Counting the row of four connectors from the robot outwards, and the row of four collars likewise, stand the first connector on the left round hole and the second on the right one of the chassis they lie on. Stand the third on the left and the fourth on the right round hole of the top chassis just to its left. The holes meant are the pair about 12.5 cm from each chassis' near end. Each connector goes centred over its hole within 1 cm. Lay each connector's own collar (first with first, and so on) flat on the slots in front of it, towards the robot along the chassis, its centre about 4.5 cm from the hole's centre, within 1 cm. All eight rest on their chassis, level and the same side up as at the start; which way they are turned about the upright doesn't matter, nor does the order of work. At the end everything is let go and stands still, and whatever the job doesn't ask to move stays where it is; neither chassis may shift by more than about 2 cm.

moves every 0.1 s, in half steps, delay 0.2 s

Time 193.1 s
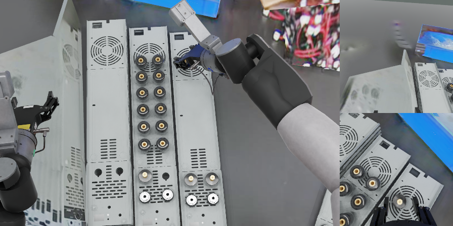C571 R510762382464582545578500562044e575689285 L427729338491559580599499513071e422726215

R502522498
R502540496
R499548494
R500544496
R500532498
R500522498
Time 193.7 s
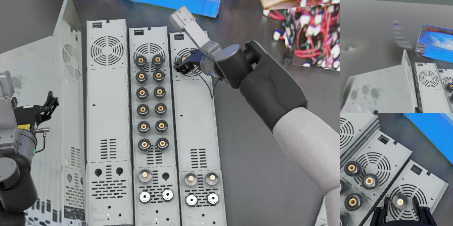C571 R511770382465582545578500562044e573691285 L427729338491559580599499513071e422726215

R500512498
R500508498
R500504500500498500478
R498502500500498500478
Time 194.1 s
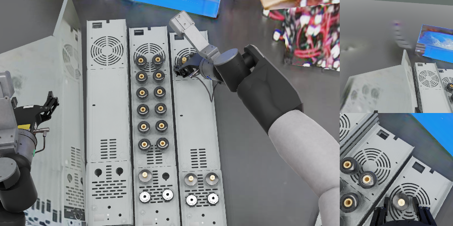C571 R511773382465582545579500562044e571693284 L427729338491559580599499513071e422726215

R500500500500500500487
R500500500500500500492
R500500500500500502492
R500500500500500502492
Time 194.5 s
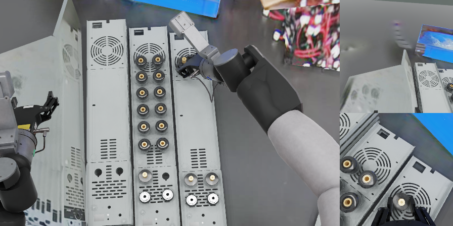C571 R510773381464582545578500562031e571693284 L427729338491559580599499513071e422726215

hold
hold
hold
R500480498
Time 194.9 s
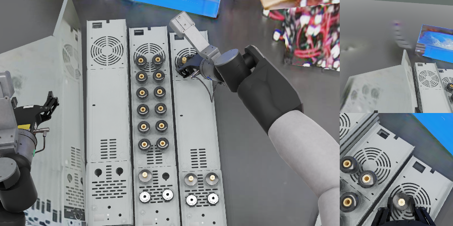C571 R511773381464582545578500562031e573692284 L427729338491559580599499513071e422726215

R501460494
R504450457500492500490
R507452421500486500490
R507470389500478500490
R506486371500474500490
